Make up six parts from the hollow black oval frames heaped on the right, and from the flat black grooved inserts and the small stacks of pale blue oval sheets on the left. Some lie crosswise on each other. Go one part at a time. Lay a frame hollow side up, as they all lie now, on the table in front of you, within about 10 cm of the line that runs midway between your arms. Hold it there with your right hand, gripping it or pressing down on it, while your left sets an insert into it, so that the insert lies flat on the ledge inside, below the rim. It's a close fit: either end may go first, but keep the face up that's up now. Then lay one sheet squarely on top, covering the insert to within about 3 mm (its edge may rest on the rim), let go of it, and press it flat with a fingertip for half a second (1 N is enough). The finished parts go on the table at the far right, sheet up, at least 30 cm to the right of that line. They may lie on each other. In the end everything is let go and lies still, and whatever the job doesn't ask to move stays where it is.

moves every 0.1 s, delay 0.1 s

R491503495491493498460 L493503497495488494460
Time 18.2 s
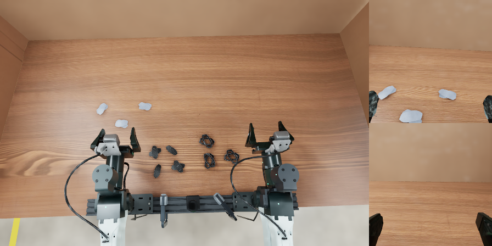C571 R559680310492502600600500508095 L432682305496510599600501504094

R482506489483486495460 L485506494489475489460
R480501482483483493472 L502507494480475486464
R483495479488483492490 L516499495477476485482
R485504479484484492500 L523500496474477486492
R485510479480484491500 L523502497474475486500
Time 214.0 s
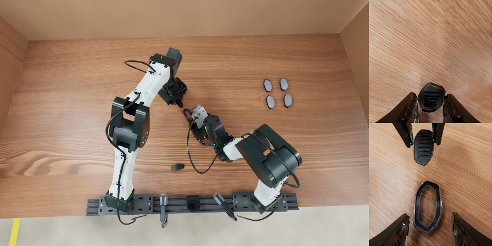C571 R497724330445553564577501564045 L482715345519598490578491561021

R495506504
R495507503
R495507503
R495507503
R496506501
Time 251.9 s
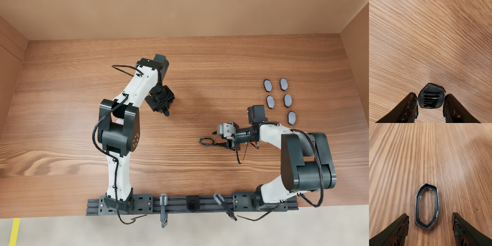C571 R519720303415553499498499600046 L468714336511598482583501555022

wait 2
R496506499499499499500
R492511498498497499500
R492514498498497499500
R495514500
R498511502499500499500
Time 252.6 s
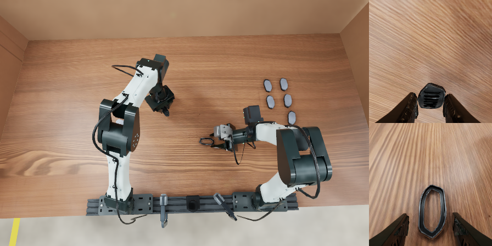C571 R517723302415553494494501600046 L468714336511598482583501555022

R500509500
R501506500
R501503502
R501502502
R501501502
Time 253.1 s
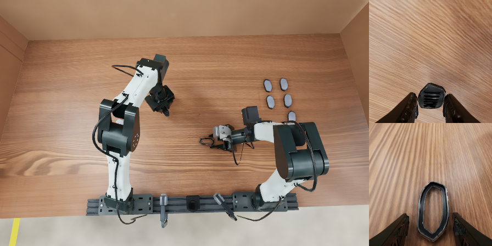C571 R517725302415553493493502600046 L468714336511598482583501555021

R501501502
R501501502
R501501502
hold
hold
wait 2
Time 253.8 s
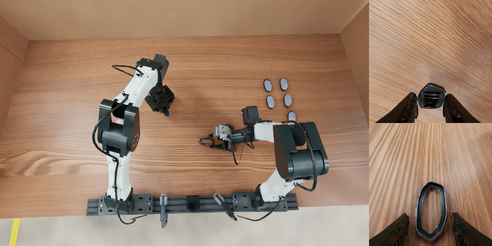C571 R517725302415553493494502600046 L468714336511598482583501555021

hold
R501501500500500500480
R501501500500500500480
R501501500500500500491
R501501500500500500495
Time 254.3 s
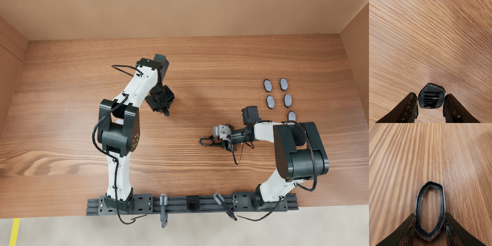C571 R517726302415553494494502600030 L468714336511598482583501555021

R501501500500500500495
R501501500500500500495
R501501500500500500505
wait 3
R500486501499503499500
R501471503498506499500
R500470511494515497500
R497475519492523496500
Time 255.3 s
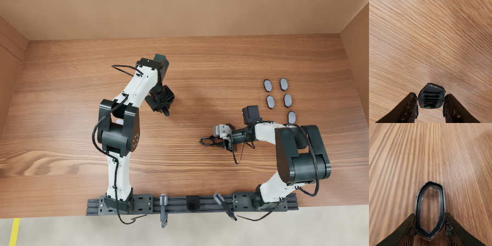C571 R517722303416554496497504600030 L468714336511598482583501555021

R489488527492533498500
R483497528492540499500
R481498530491545502500
R482498534490549505500
R482499535491548507500
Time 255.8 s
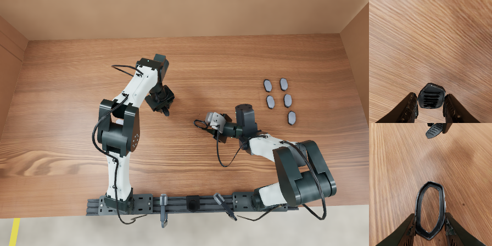C571 R508715319421552533534492594030 L468714336511598482583501555021

R482504535492547507500
R483515526491539505500
R482512524495532505500
R487508524499522504500
R491509522499515503500
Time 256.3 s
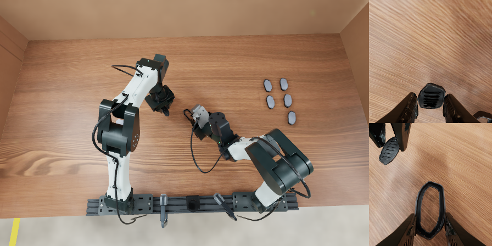C571 R496719329438551560569499573030 L468714336511598482583501555021

R497509515499510502500 L508500504500497498500
R498505509499506501500 L516500509500494497500
R497501504500504501500 L529501517502492495500
R496499504 L540504523503492494500
R497504502499502501500 L542513516501494495500
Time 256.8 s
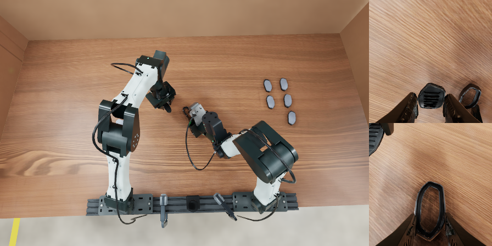C571 R495724333444553564575500566030 L471711340515598487580496559021

R497507502498502500500 L540521510500496496500
R497504501 L534525498496499499500
R498504499 L530527491493502501500
R499504498 L525526489492503502500
R499504498 L520524489492503502500
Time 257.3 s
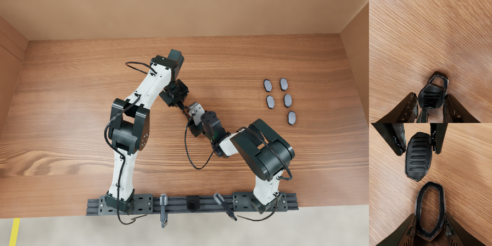C571 R494725334444553564576500565030 L484714342519598488580492560021

R500504498 L512519492494501502500
R500504497 L508515496496500501500
R500504497 L505513497496500501500
R500503498 L505513498496500501500
R500503498 L505514498496500501500
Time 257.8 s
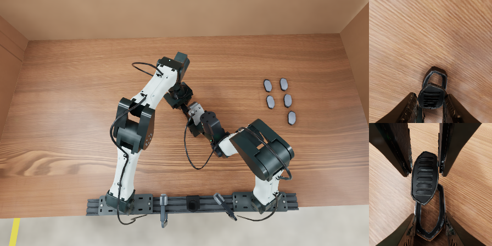C571 R494725334445553565577501564030 L487716340517597485581494558021

R500503498 L505515497496500501500
R500503498 L504513496496500501500
R500503498 L503507497
R500503498 L502501500
R500503498
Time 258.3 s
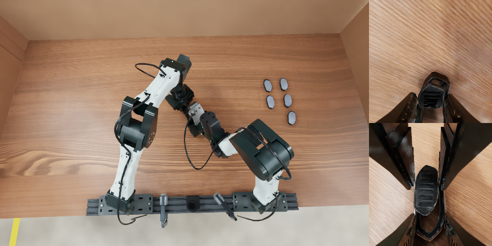C571 R494725334445553565577501564030 L488720340517597482581497558021

R500503498
R500503498
R500503498
R500503498 L503503497
R500503498 L506505495498501501500
R500503498 L508507492497501502500
R500503498 L507508492497502502500
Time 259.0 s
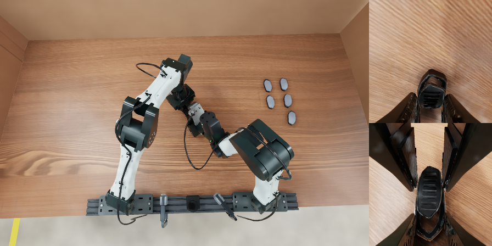C571 R494725334446553565577501564030 L490720339516597481581498558021

R500503498 L504506495
R500503498 L501503499
R500503498
R500503498
R500503498
R500503498
R500503498
R500503498
R500503498
R500503498
R500503498
R500503498
R500503498
R500503498 L499501500500500500514
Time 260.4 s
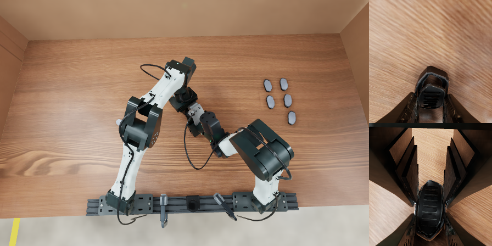C571 R494725334446553565577501564030 L491722337515596478582500557021

R500503498 L499501500500500500509
R500503498
R500503498
R500503498
R500503498
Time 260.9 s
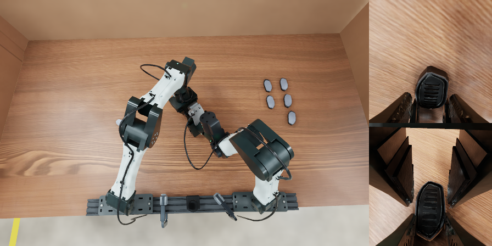C571 R494725334446553565577501564030 L491722337515596478582500557031

R500503498
R500503498
R500503498
R500503498
R500503498
R500503498
R500503498
R500503498
R500503498
R500503498
R500503498 L499491503502500499500
R500503498 L497482506504501498500
R500503498 L486470510506500497500
R500503498 L474459513508498497500
R500503498 L449461509507491497500
R501503498 L431468502506486497500
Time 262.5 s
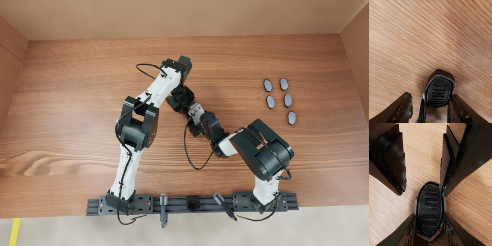C571 R494725334446553565577501564030 L486719338516597480581499559031

R500503498 L420481493503483498508
R500503498 L419489488502483499508
R500503498 L421492484501483499505
R500503498 L423492484502484499500
R500503498 L423492484502483499500
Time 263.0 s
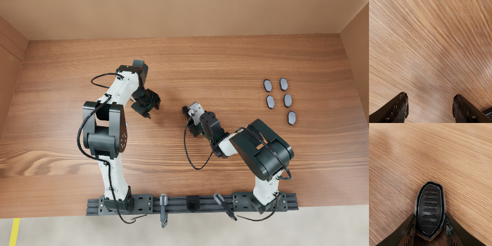C571 R494725334446553565577501564030 L453718332521596483562500578038

R500503498 L423493484503483499500
R500503498 L432495487503484500500
R500503498 L442497490504487500500
R501503498 L462499496504492501500
R500503498 L475501498504495501500
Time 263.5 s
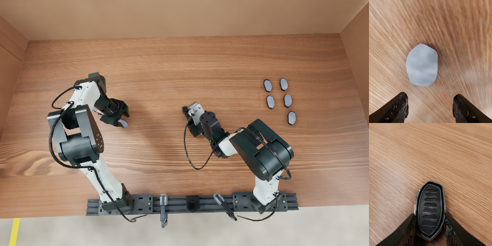C571 R494725334446553565577501564030 L424720324527595487539501592039

R500503498 L488498500504498501500
R500503498 L494496500
R500503498 L496494501
R500503498 L496493503
R500503498 L496493502
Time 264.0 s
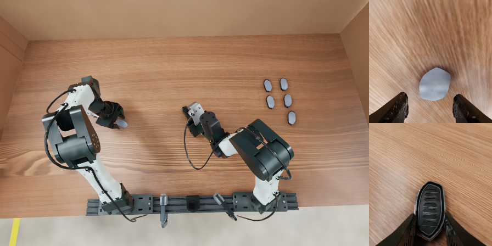C571 R494725334446553565577501564030 L421722323527596489536500593039

R500503498 L496493502
R500503498 L496493502
R500503498 L497493503
R500503498 L499494502
R500503498 L500496502
R501503498 L500498501
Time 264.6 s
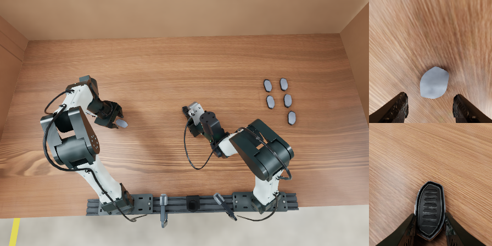C571 R494725334446553565577501564030 L420721324527596491536498593039

R500503498
R500503498
R501503498 L500504501499501500511
R501503498 L500508502498501499511
R501503498 L500511502498501499505
